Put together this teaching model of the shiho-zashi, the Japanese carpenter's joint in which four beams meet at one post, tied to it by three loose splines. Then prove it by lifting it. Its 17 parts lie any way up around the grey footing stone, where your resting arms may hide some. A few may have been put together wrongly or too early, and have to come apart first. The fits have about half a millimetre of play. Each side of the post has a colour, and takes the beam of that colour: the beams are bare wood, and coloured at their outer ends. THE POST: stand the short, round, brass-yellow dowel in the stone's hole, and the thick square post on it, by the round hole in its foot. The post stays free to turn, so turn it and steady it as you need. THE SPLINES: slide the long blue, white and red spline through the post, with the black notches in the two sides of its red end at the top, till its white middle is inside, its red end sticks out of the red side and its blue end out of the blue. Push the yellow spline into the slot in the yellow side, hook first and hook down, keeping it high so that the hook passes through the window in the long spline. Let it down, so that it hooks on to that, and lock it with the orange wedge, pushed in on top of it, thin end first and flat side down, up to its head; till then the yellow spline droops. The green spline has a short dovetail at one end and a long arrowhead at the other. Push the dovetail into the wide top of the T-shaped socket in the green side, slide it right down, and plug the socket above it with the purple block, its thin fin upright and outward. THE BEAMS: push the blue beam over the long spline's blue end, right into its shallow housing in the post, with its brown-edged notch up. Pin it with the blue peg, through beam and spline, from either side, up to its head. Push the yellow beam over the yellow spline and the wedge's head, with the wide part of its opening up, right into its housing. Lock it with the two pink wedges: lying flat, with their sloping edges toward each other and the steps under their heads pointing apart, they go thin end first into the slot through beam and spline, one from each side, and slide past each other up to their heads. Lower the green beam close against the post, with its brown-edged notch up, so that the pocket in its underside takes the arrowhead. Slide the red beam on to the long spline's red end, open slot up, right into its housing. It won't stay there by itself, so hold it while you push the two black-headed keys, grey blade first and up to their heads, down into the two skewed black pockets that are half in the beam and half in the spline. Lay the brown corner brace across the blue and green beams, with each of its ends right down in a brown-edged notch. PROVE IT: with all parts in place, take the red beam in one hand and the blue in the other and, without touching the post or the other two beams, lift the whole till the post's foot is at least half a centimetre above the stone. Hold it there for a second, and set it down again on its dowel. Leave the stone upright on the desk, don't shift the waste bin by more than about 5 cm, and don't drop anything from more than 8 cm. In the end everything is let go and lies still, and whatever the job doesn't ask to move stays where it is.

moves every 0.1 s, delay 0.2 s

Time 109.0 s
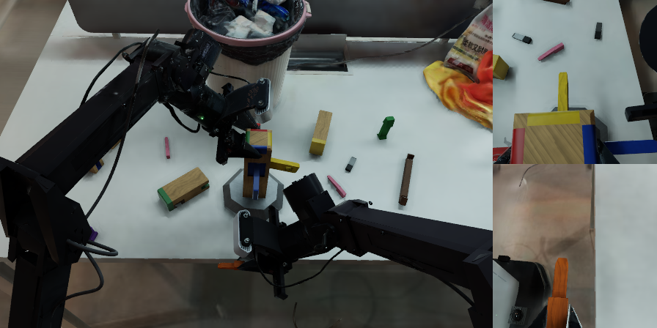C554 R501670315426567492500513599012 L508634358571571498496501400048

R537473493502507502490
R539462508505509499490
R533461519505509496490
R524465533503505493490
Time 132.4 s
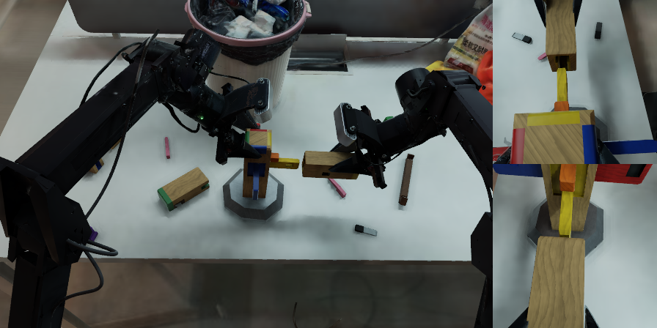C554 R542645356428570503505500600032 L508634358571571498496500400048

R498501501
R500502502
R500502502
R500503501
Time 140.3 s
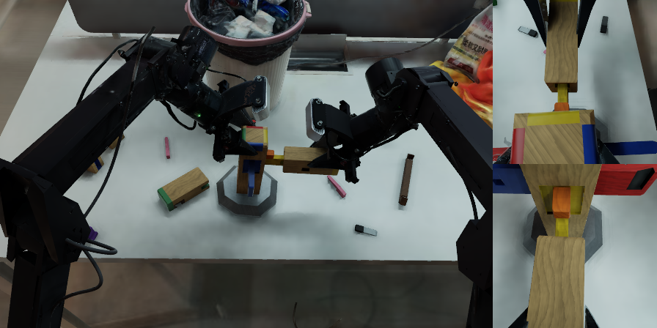C554 R532645358435576506509500600032 L506634360569572500498502400048

R476499500501497507490 L506500495499502498490
R475499500501496507490 L507500495499502498490
R473498500501496507490 L507500495499502498490
R472498500501496508490 L507500495499502498490
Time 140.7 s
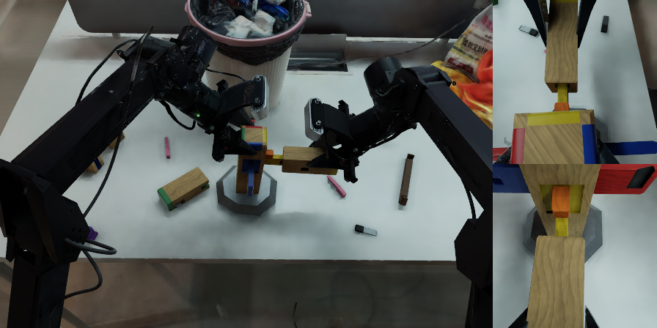C554 R532645359435576506509500600032 L505634360569572500499502400048

R470497499501496508490 L508500494499503498490
R469497499501495509490 L508500494499503498490
R468497499501495509490 L508500494498503498490
R467497499501495510490 L509500494498503497490
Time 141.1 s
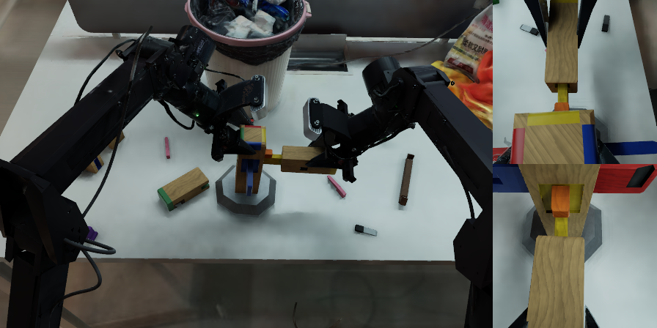C554 R531645359436576507509499600032 L505634360569573501499502400048

R466497498500495510490 L510500493498503497490
R466496497500494510490 L511500492498503497490
R465496497500494510490 L512500492498503497490
R464496496500494511490 L512500492498504496490
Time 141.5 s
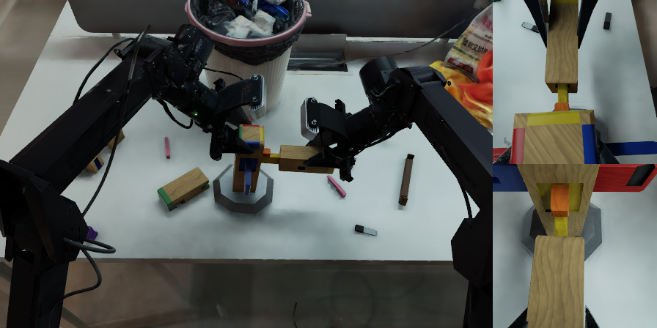C554 R530645360435576507509499600032 L504634361568573502500503400048

R463495496500494511490 L513500491498504496490
R463495496501494511490 L513500491498504496490
R464495495500494511490 L514500491498504496490
R465494495500493511490 L514500491498504496490
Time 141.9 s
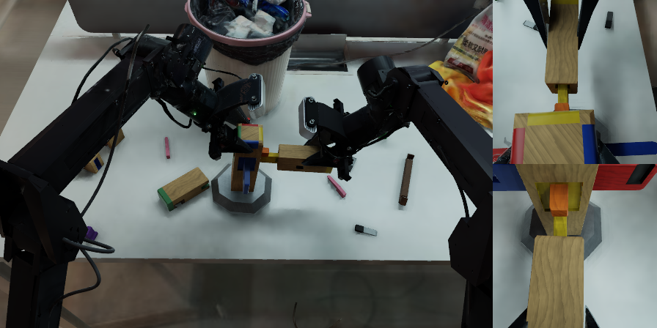C554 R530646360436576507509499600032 L504634361568573502500503400048

R465494495500493511490 L514500491498504496490
R465494494501493512490 L515500490498504496490
R466494494501493512490 L515500490498505496490
R466494494501494512490 L515501490498505496490
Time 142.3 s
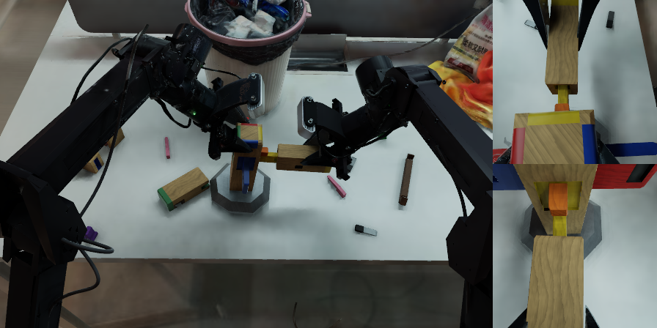C554 R529646360436576507509499600032 L503634361568573503501503400048

R466493494500493511490 L515500490497505496490
R466493494500493511490 L515500490497505496490
R466493493500493511490 L515500490497505496490
R466493493501493511490 L515501489497505496490
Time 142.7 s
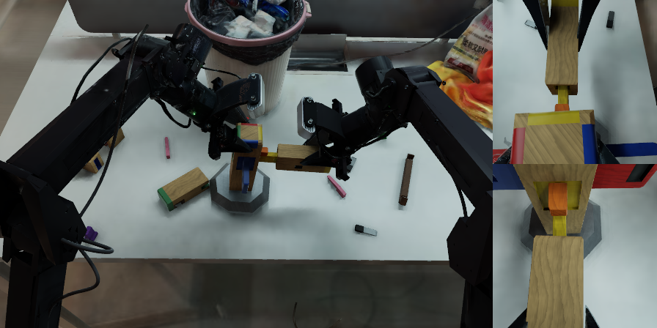C554 R529646360436576507510499600032 L503634361568573503501503400048

R466493493501493511490 L515500489497505496490
R467493493501493511490 L515500489497505496490
R500500500500500500490 L515500490497504496490
L515500489497504496490
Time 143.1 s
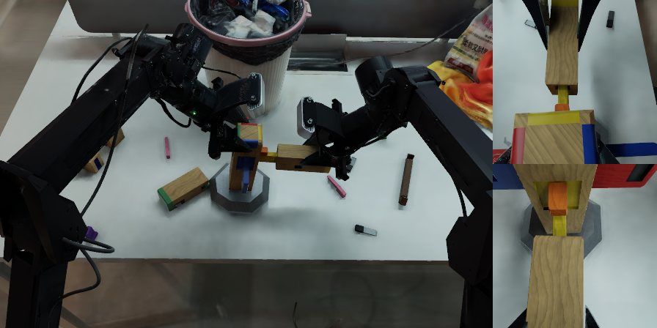C554 R529646361436576507510499600032 L503634361568573503501503400048

R498500499 L515501489498505496490
R497500500 L514501490497504496490
R497500500 L514501490497504496490
R497500500 L513501490497504496490
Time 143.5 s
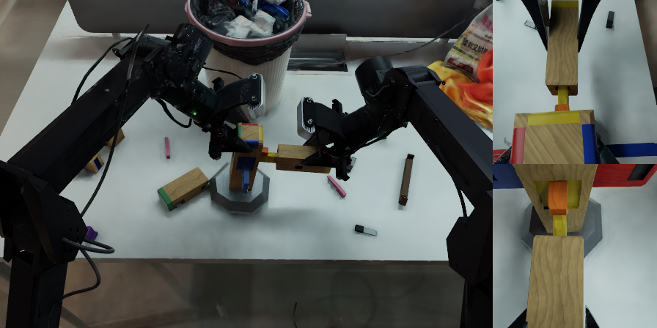C554 R530646360436577507510499600032 L504634361568573503500503400048

R495500500 L513501490497504496490
R493500500 L513501490497504496490
R491499500500498502490 L513501490497504497490
R489499500501498503490 L513501490497504497490
R487499500501498503490 L513501490497504497490
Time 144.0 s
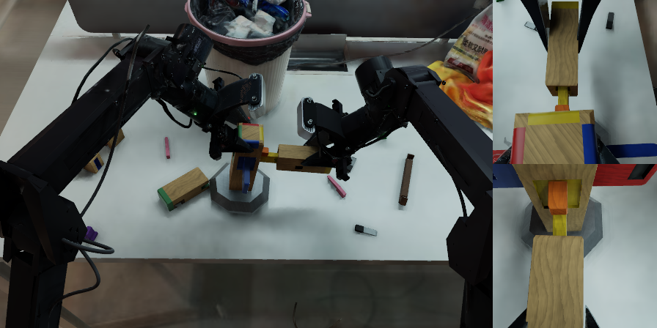C554 R530646360437577507510500600032 L504634361568573503500504400048

R485499501501498504490 L513501490497504497490
R484499501501497504490 L513501490497504497490
R482498501501497505490 L513501490497504497490
R480498500501497505490 L513501490497504497490
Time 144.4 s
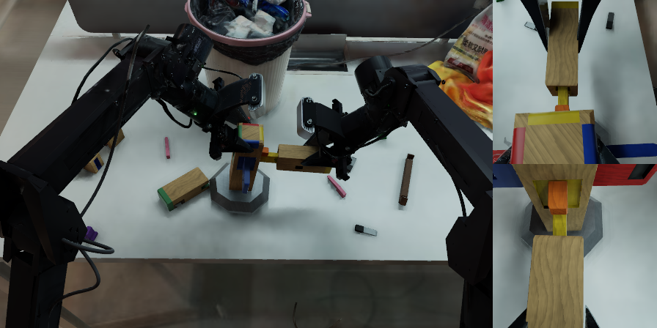C554 R530646360437577507510500600032 L504634361568573503500504400048

R478498501501497506490 L513501490497504497490
R476497501501496506490 L513501490497504497490
R475497501501496507490 L513501490497504497490
R473497500502496508490 L513501490497504497490
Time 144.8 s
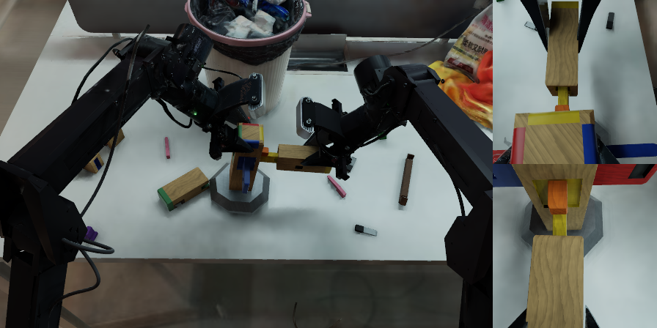C554 R530646360438578506510500600032 L504634361568573503500503400048

R471497500502495508490 L513501489497505497490
R469496500502495508490 L513501490497505497490
R468496500502495509490 L513501489497505497490
R466496500502494510490 L513501489498505496490
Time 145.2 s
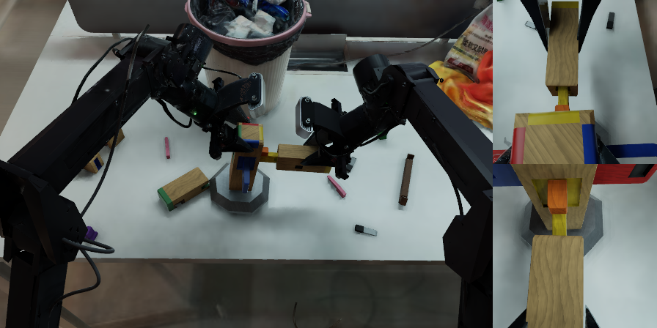C554 R530646361438578506510500600032 L504634361568573503501503400048

R464495500502494510490 L513501489498505496490
R463495500502494511490 L514501489498505496490
R462495499502494511490 L515501489497505497490
R461495499502494512490 L515501489497505497490
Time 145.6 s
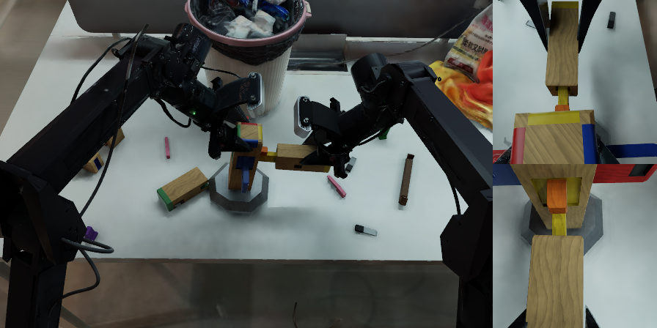C554 R529646361439579506510500600032 L503634361568573503501503400048

R459494499502493512490 L515501488497505496490
R458494499502493512490 L515500488497505496490
R457494498502493513490 L516500488498506496490
R458493497502493513490 L517501487497506496490
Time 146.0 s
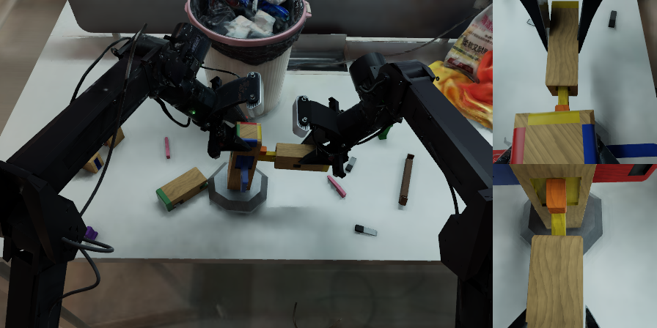C554 R529647361439579506510500600033 L503634362568573504502503400048

R458493497502493513490 L518501487497506496490
R459493497502493513490 L518501487497506496490
R459493497502493513490 L518500487497506496490
R459493497502493513490 L518501486497506496490
R459493496502492513490 L518501486497506496490
R459493496502492513490 L518500487498506496490
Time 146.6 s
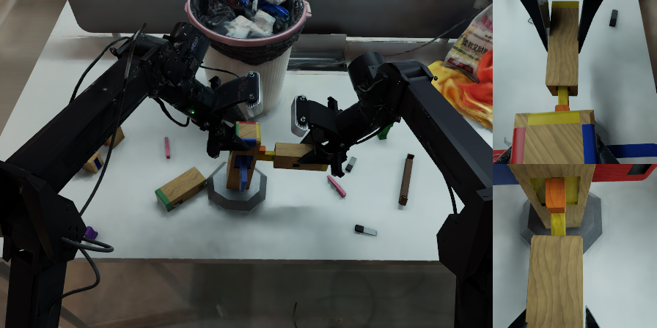C554 R528647362439579506510500600033 L503634362568574504502503400048

R459493497502492513490 L518500487498506496490
R459493496502492513490 L518501487497506496490
R459493496502493513490 L518501486497506496490
R459493496502493513490 L518501486498506496490
R459493496502493513490 L518500486498506496490
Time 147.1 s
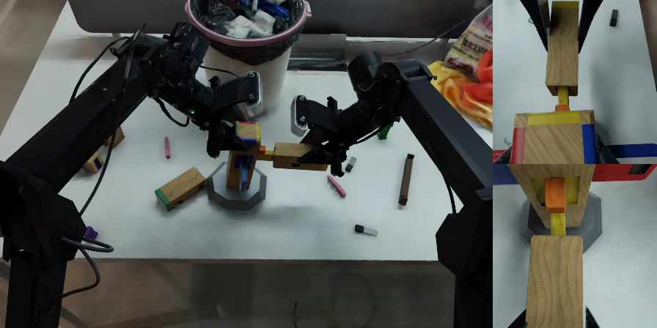C554 R528647362439579506510500600033 L503634362568574504502503400048

R459493496502493513490 L518501486497507496490
R500500500500500500490 L518501486497507496490
L518501486497507496490
R502501499 L518501486497506495490
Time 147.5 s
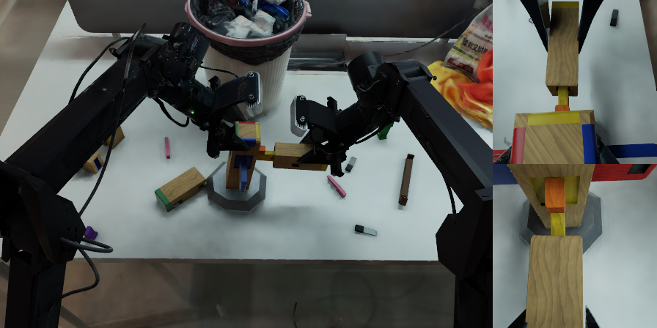C554 R528647362439579506510500600033 L502634362568574504502503400048

L516501487497506496490
L515501487497505496490
R498499501 L514501488496505496490
R497499501 L513502488496505496490
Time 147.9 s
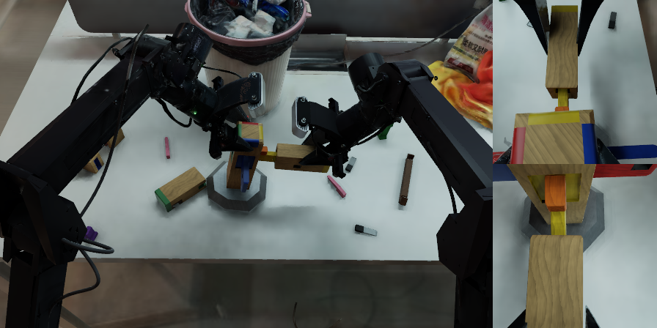C554 R529647361440580505510501600033 L504634362568573504501504400048

R497499501 L513501488496505497490
R499499501501498502490 L509501491498503498490
R500500501502497502490 L506501493500501499490
R500499501502497503490 L502501496499501498490
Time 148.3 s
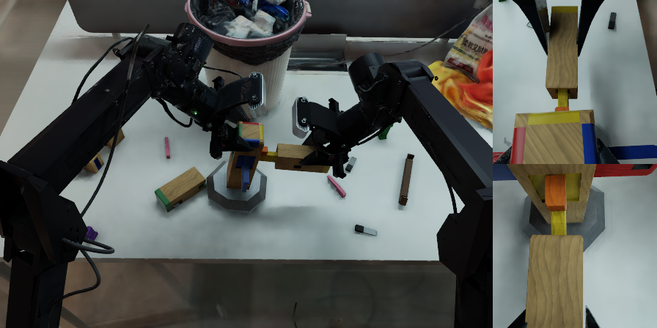C554 R529647361441580505510501600033 L504634362568573504501504400048

R500499501502497503490 L498501500499502498490
R500498500502497503490 L495501501498503497490
R500497500502496502490 L493501502498504496490
R500497499502496502490 L492501501498503496490
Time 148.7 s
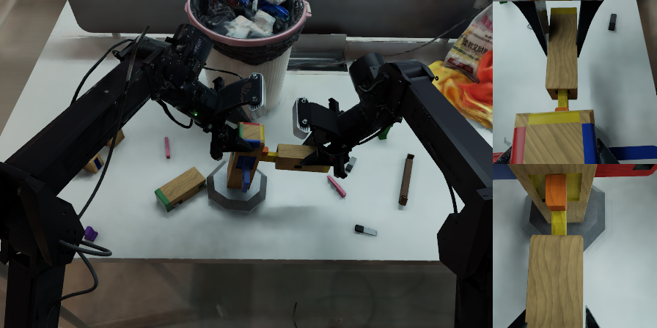C554 R529647361440580505508500600033 L504634361569572504501505400048

R501496499502496501490 L492500501498503497490
R501497498501498500490 L492500501498502497490
R500496497500499499490 L491501500498502497490
R500497497499500498490 L491501501498502496490
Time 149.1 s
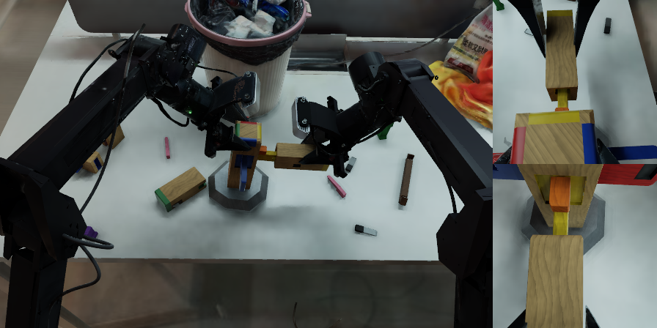C554 R529647362440580506506498600033 L503634362572569500497503400048

R500496497499500497490 L490501501498502496490
R500496497499501498490 L490501501498502496490
R500497497499501498490 L491501502498501497490
R500497497 L491501502497501497490
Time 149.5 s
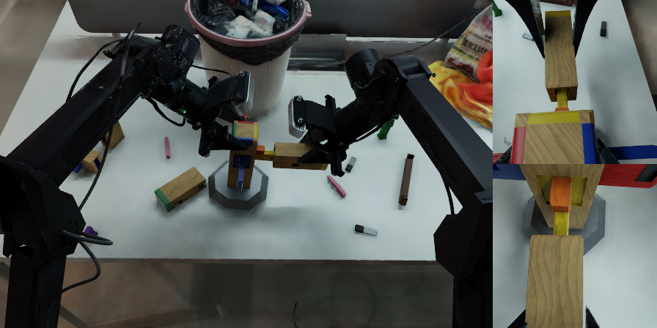C554 R528646361442582506507498600033 L502634362575566497494503400048

R500496497500500498490 L491500502498501497490
R501496497500500498490 L491501501498501498490
R501496497500500498490 L492501501498501498490
R501497497 L493500501
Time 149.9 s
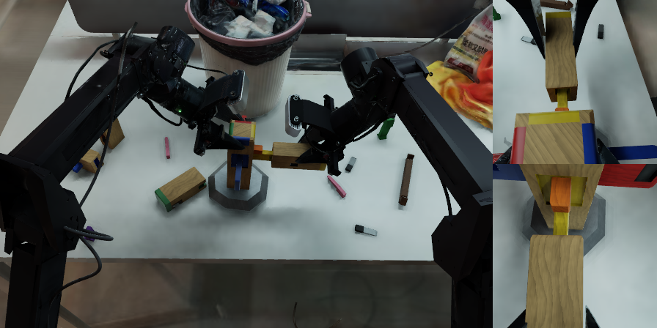C554 R527645361444583506509499600033 L501634363577564495492502400048

R502497498 L493500501
R502497498 L494500501
R502497498 L494500501
R503498498 L494500500
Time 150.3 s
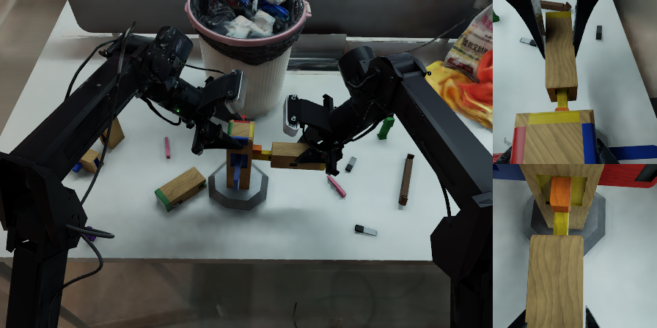C554 R527645361445584506511499599033 L500634363578563494491501400048

R503498498 L495500500
R503498498 L496500500
R503499499 L497500500
R503499499 L497500500
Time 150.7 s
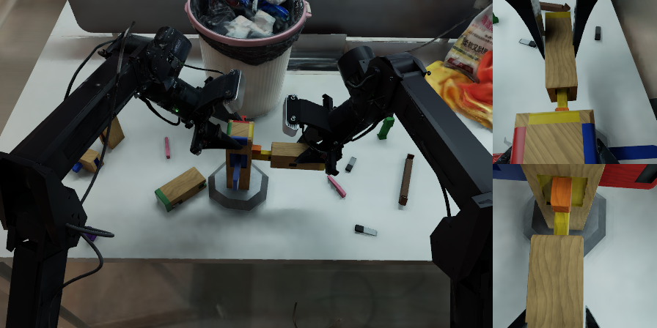C554 R526645361445584506510499599033 L500634363578562493491501400048

R502500499 L497501500
L498501500
L498501500
L498501500
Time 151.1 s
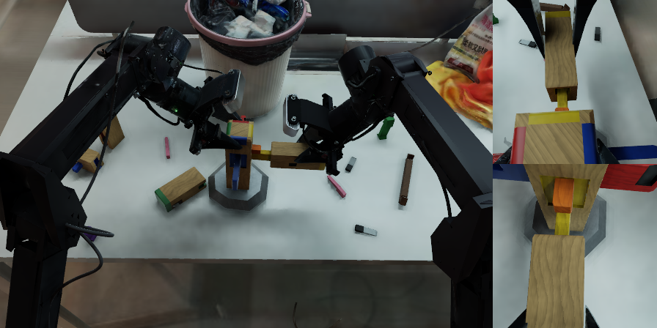C554 R526644360445583506509499600032 L500634363578562493490501400048

hold
L498501500
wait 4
R501500500500500501490
R500499500500500503490
hold
R500498501501501502490 L499501501
R499498501 L499501501
R499497501500502501490 L498502501
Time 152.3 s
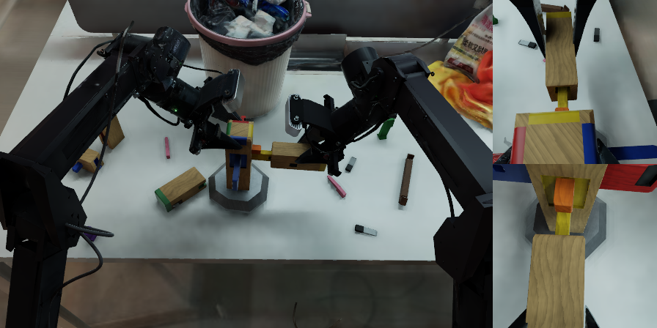C554 R527644360443582506509499600032 L500634363578562493491500400048

R498498501 L499502501
R497498501 L499502501
R496498502 L499502501
R494498502 L499502501
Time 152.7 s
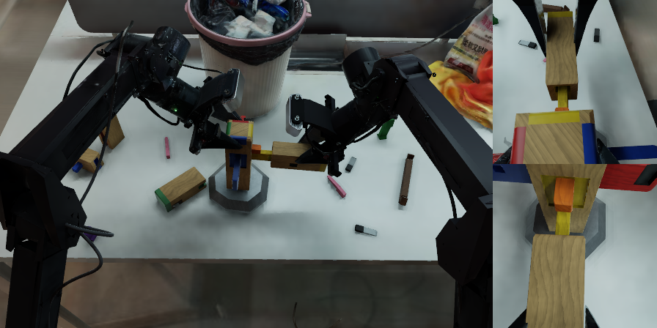C554 R527644360443582506510500599032 L500634363578562493491500400048

R493498502 L499502500
R492498503 L499502500
R493498502 L499502500
R493498502
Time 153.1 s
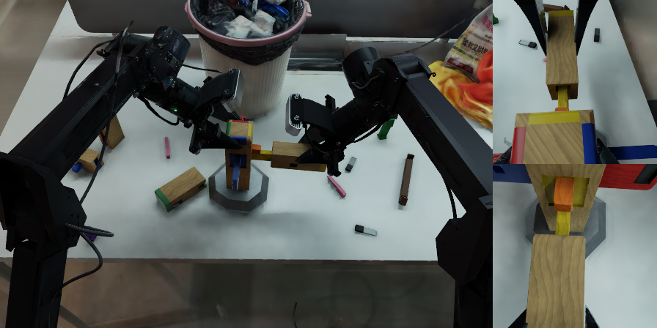C554 R527644360443582506511500599032 L499634363578562493491500400048

R493499502
R492499502
R492499502
R493499502
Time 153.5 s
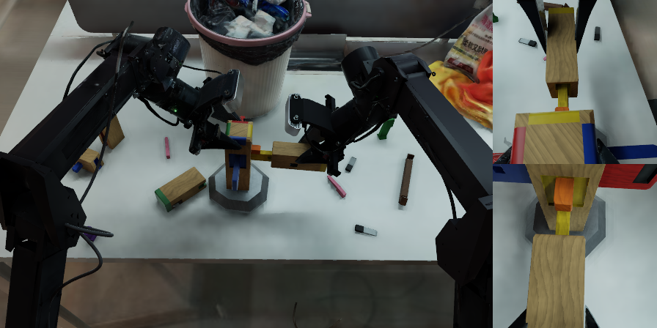C554 R527644360444582506511500599032 L499634363578562493491500400048

R494499502
R494499502
R495499502
R496499501
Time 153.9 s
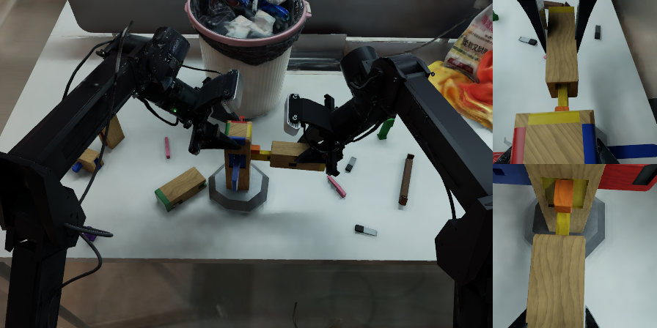C554 R526644360444582507511500599032 L499634363578563493491500400048

R498499501
hold
hold
hold
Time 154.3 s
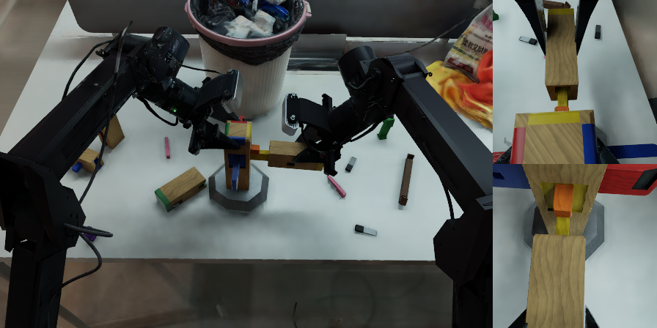C554 R525644360443582507511499599032 L499634363578563493492500400048

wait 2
R497499501
R494500501
R493500500500499500490
R494500500499500499490
